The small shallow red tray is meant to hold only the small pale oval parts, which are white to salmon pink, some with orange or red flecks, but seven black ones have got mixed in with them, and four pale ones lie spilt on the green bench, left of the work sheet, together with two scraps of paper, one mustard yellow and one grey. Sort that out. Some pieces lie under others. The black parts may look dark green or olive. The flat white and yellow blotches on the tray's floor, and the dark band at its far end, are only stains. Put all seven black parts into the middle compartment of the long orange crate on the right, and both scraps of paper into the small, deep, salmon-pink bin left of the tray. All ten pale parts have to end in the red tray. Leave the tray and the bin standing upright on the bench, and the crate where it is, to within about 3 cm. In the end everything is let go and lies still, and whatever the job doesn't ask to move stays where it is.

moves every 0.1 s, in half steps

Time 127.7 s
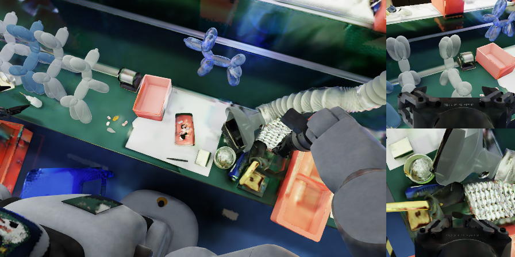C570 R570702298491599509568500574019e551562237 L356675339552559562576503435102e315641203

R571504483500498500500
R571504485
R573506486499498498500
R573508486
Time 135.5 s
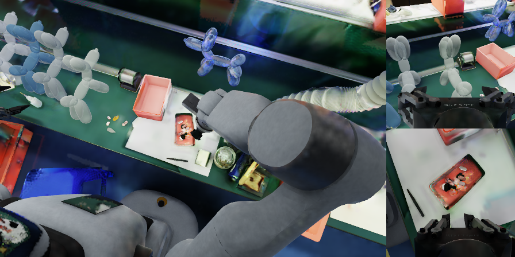C570 R503712316487599510563500578025e535565262 L356675339552559562576503435102e315641203

R464522502e504522522
R472518504e510524515
R471522508501502502500
R469522506
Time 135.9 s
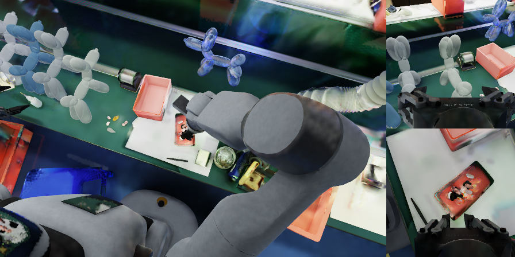C570 R495718317487599510563501578025e535570268 L356675339552559562576503435102e315641203

R478518504
R484516506
R489516503
R491514504e510518507
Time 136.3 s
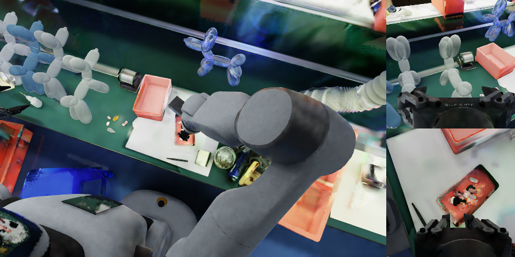C570 R492721318487599510563501578025e534573271 L356675339552559562576503435102e315641203

R493512504e513518504
R495510503
R497508503
R497508503
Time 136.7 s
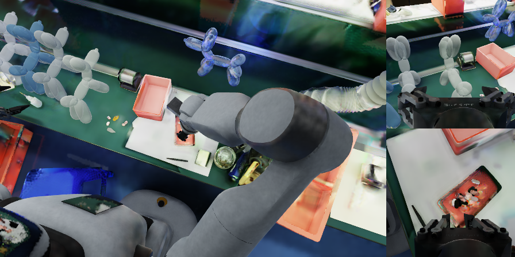C570 R490723318487599510563501578025e535575272 L356675339552559562576503435102e315641203

R495510503
R498506501
hold
hold
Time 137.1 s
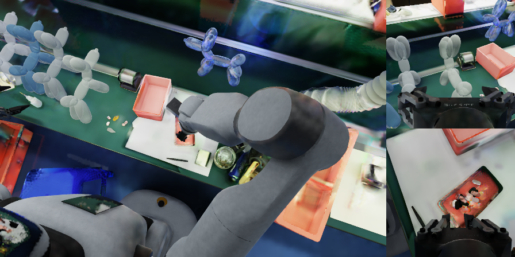C570 R489724318487599510563501578025e535576273 L356675339552559562576503435102e315641203

hold
R498518506502500501495
R496536507502500501495
R494552505500500500493
R494556507501500498493
